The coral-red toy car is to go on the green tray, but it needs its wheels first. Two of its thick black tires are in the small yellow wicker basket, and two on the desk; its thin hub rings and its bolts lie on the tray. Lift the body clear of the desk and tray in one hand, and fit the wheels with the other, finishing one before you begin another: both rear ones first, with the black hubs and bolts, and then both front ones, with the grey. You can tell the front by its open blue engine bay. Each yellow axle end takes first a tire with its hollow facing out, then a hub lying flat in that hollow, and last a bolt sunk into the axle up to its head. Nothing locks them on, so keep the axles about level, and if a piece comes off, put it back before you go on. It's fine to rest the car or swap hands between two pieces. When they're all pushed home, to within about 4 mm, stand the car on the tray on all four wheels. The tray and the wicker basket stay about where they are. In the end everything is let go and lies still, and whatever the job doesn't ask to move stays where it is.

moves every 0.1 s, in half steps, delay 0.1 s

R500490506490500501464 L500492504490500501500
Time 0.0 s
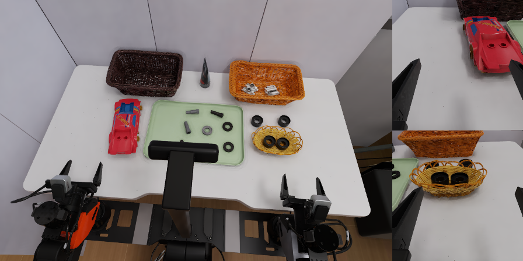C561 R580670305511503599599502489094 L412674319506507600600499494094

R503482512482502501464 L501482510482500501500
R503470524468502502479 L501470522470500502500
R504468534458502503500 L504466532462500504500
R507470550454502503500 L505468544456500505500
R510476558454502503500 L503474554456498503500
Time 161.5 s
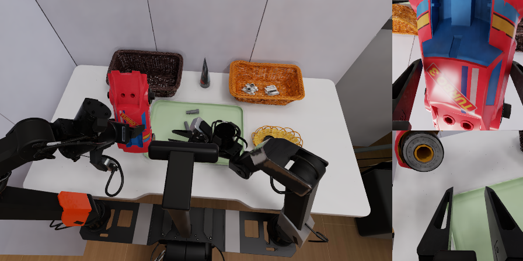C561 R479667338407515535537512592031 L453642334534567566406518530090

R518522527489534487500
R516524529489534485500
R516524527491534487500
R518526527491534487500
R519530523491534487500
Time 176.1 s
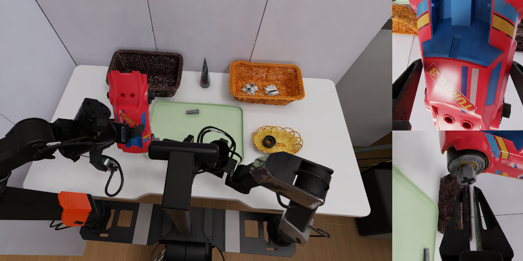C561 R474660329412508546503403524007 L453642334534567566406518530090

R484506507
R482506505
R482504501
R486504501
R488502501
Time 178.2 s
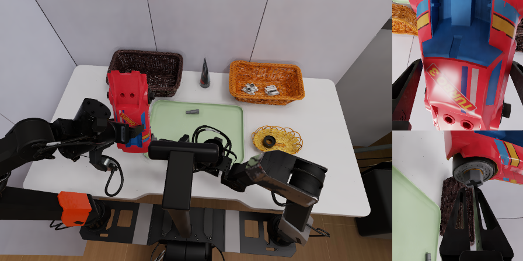C561 R472661330412511546501403525007 L453642334534567566406518529090

R576510523483514477540
R580504525481514477537 L502502502496492500490
R578498525481514479517 L504504504492488500490
R553492519489512487506 L504506506494492502490
R553494517489512487500 L505512510490486501490
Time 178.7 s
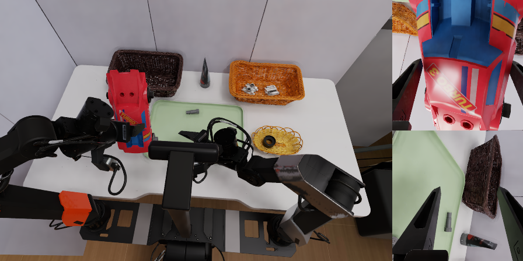C561 R489667334422538550483411541057 L454642335531569565405520524090

R565508518483512479500 L503514512486478499490
R553504517487512485500 L505510512488484503490
R553498515489512487500 L507514514486482503490
R565510514485512481500 L507516516482474499490
R555506515487510485500 L507516514486480501490
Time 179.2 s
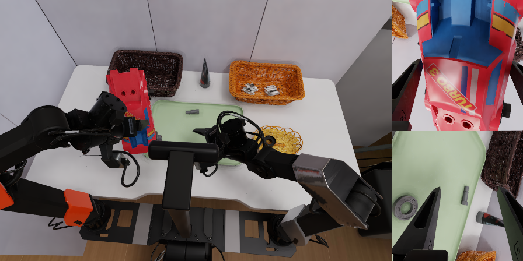C561 R503671337436558550473422556057 L455644337522576561403525504090

R555502513487512485500 L507516514486480501490
R567508512483514479500 L507518516482474497490
R555504511487510483500 L505514514484480499490
R557502510489510485500 L505516516484480499490
R569508512485514479500 L505518518482474495490
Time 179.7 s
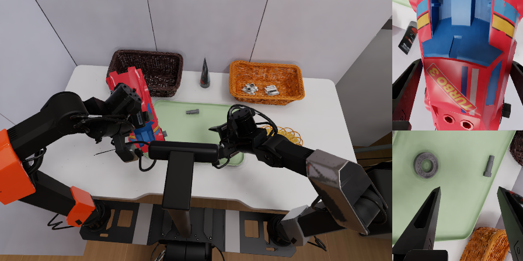C561 R516674339450573546466435568057 L457647339515583554406528483090

R559504510487512483500 L505516516486480499490
R557502510487512483500 L505516516486480499490
R571506508481514477500 L505518516484474493490
R557504510485512483500 L503516516488478495490
R557506510485512483500 L503516516486480497490
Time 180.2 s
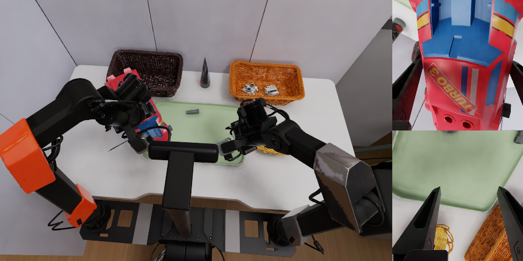C561 R531674340467586539464450579057 L460649343511588547413532462090

R571510508481514477500 L505516518484474493490
R559508508485512483500 L503516518488478495490
R557508508485512483500 L503518516488480495490
R570512506481512477500 L503518516485474491490
R557512508483510483500 L501514516488480493490
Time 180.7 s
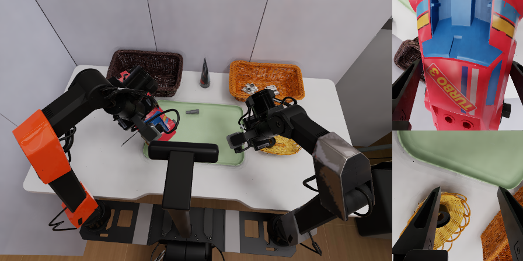C561 R546676341486595528464469588057 L462652347511591539426534442090

R557516508483512483500 L501514516488480493490
R568520506479514479500 L501514518487474489490
R559516506483512483500 L501512516490480493490
R557522506481510483500 L501512518489478491490
R566526506479512479500 L503512522487472487490
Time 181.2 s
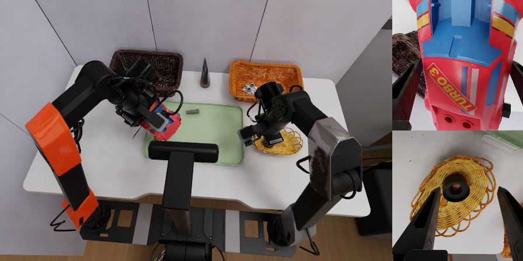C561 R559679342503599515468487594058 L463654351514593534442535426090

R553522507483510485500 L501512518491480491490
R534524506487506491500 L501512520491478491490
R530528504489506491500 L503510522489472485490
R522520503494504494500 L506506530489468483490
R512510499 L508504532489466481490
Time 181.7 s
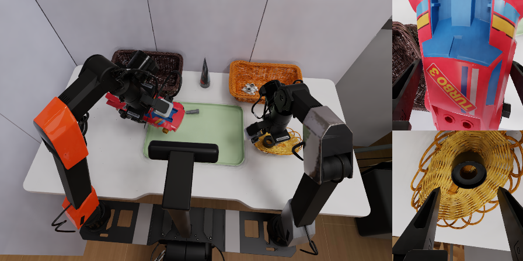C561 R568685344513599504472500596058 L466654357520593531467536413090

R506502500 L508504532491468481490
R506502500 L504504532493468480490
R506502500 L504502532495468480490
R506500500 L504500530495468480490
R504500498 L504502528495468478490
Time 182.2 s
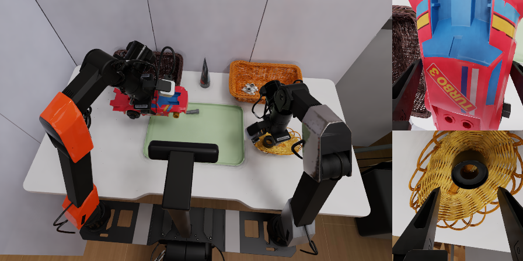C561 R568685344513599504472500596058 L469653365529589534501535406090

L504502528497468478490
L500500526499470482490
L497500520499474484490
L497500514499480488490
L495502510499482490490
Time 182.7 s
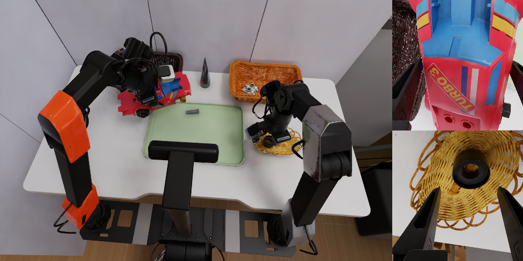C561 R569685344513599503473500596058 L471653372534584542530532410090

L497502512501484490490
L495502512501484490490
L494502506500488494490
L494502504500488494490
L499502508501486492490
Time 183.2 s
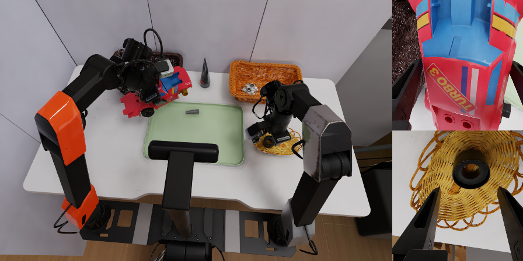C561 R569685344513599503473500596058 L471653374536580547543530415090

L496502504502492496490
L494502498
L494502496
L496502496
L496504498
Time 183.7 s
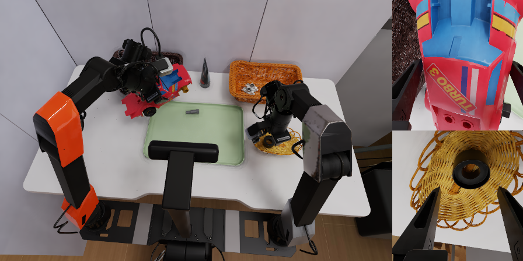C561 R569685344513599503473500596058 L471653375537579549547530417090

L494504498
L496502498
hold
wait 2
R500512502
R502524504
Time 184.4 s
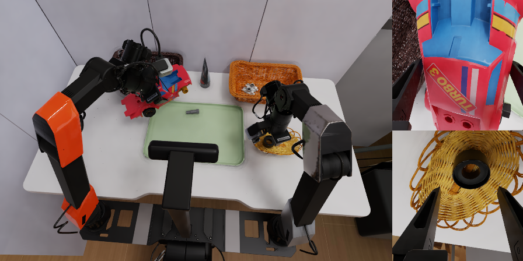C561 R569686344513599504473500596058 L471653375536579549547530417090

R502532502
R502536502
R502530502
R502522500
R500512500498500500473
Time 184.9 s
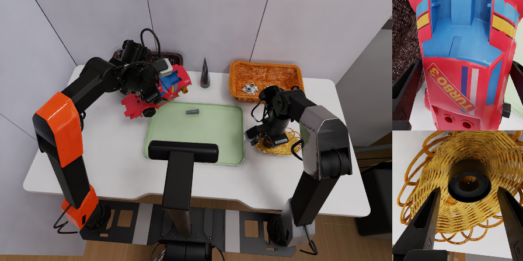C561 R569692345513599504473499596058 L471653375536579549546530417090

R500504500498500500473
R500502500500500500486
R500502500500500500487
R500502500500500500487
R500502500498500500487
R500490500
R500478502
R500460502
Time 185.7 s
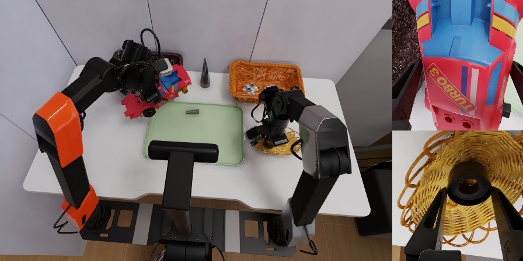C561 R569691344513599503473501596045 L471653375536579549547530417090

R500448502
R498450504
R498458504
R498474502
R498488502
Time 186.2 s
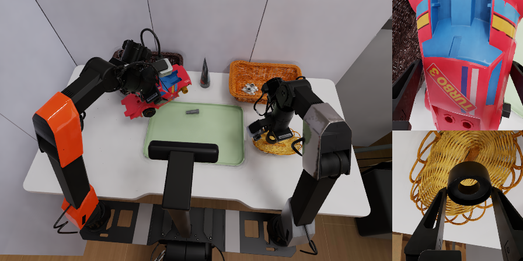C561 R569682345513599503473501596045 L471653375536579549547530417090

R500494500
R500496500
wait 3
R484494503506506506490
R468492504511510511490
R452486505517514519490
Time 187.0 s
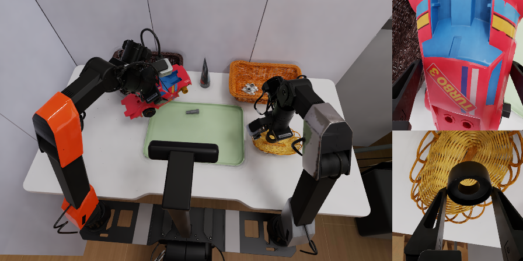C561 R568682345511599504476499597045 L471653375536579549547530417090

R442482504519516523490
R440480506522516527490
R440480506522516527490
R440480506522516527490
R438480506522516529490
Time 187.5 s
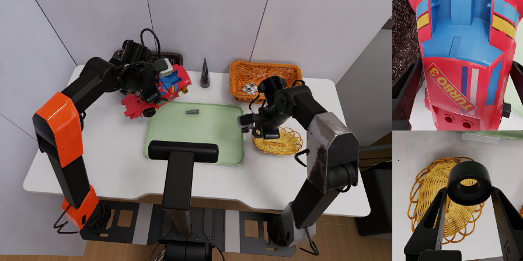C561 R553678348491597522497477597045 L471653375536579549547530417090

R440480506520516529490
R440480506520516527490
R440480508520516529490
R440480506520516529490
R442480508518516529490
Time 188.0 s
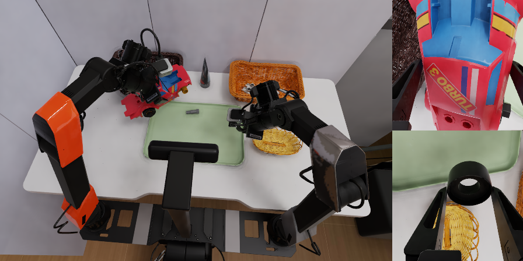C561 R539673352473587542522463590045 L471653375536579549547530417090

R444478507518514529490
R446478509518516529490
R444480509518516531490
R446478507518516531490
R448480507516514529490
